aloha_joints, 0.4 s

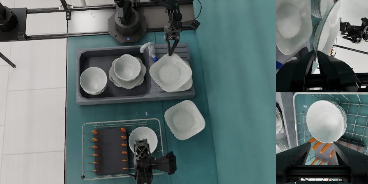R joints -11 -38 48 6 51 73, 36 -210 183, 2 48 -88, 5 -87 -48, 41. L joints 70 -18 50 -73 64 24, 192 212 192, -7 -89 -46, -2 -46 89, 3. Camera 14 -285 1275, 2 29 -96, 100 -6 0
[1.230, -0.311, 0.874, -1.270, 1.121, 0.415, 0.05, -0.197, -0.668, 0.846, 0.105, 0.887, 1.279, 0.66]

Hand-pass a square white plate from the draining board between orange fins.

[0.772, -0.410, 0.756, -1.264, 0.992, 0.144, 0.00, -0.402, -0.559, 0.612, 0.575, 0.900, 0.686, 0.67]
